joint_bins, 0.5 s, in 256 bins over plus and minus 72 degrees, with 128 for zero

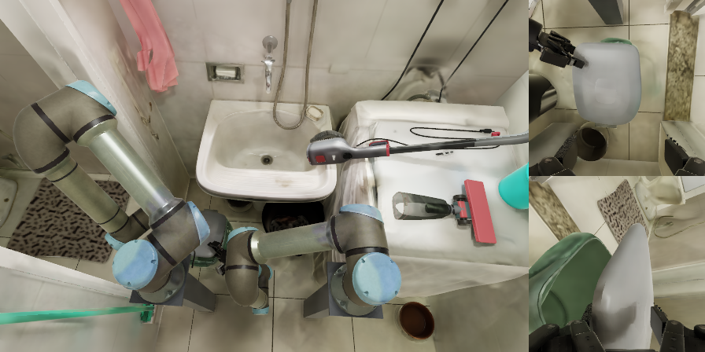R joints 3 -213 -66 64 63 125, 227 253 391, 42 75 -51, 48 29 83, 60. L joints -42 -149 -149 27 80 49, 319 393 674, 11 -11 -99, 1 99 -11, 88. Camera -136 -25 1857, 48 2 -88, 6 -100 1

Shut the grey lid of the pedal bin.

132 120 139 121 126 108 173 128 128 128 128 128 128 255
